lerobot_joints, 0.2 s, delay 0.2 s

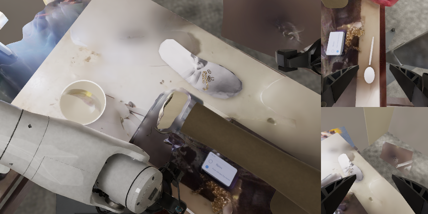R joints -33 -8 18 -109 97 43 -19, 464 -322 213, 54 14 -83, 23 -97 -1, 89. L joints 11 -68 36 -118 -41 41 -13, 155 -40 53, -14 -30 -94, -86 51 -3, 89. Camera 159 -3 861, 27 -3 -96, 0 -100 3
{"right_j1.pos": -32.5, "right_j2.pos": -7.9, "right_j3.pos": 17.9, "right_j4.pos": -109.3, "right_j5.pos": 96.7, "right_j6.pos": 42.8, "right_j7.pos": -19.2, "right_grip.pos": 99, "left_j1.pos": 11.5, "left_j2.pos": -68.3, "left_j3.pos": 35.9, "left_j4.pos": -118.4, "left_j5.pos": -41.5, "left_j6.pos": 41.3, "left_j7.pos": -12.7, "left_grip.pos": 99}

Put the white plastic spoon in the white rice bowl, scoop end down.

{"right_j1.pos": -32.5, "right_j2.pos": -7.9, "right_j3.pos": 17.9, "right_j4.pos": -109.3, "right_j5.pos": 96.7, "right_j6.pos": 42.8, "right_j7.pos": -19.2, "right_grip.pos": 99, "left_j1.pos": 11.0, "left_j2.pos": -74.9, "left_j3.pos": 35.3, "left_j4.pos": -114.0, "left_j5.pos": -41.2, "left_j6.pos": 39.8, "left_j7.pos": -17.2, "left_grip.pos": 100}
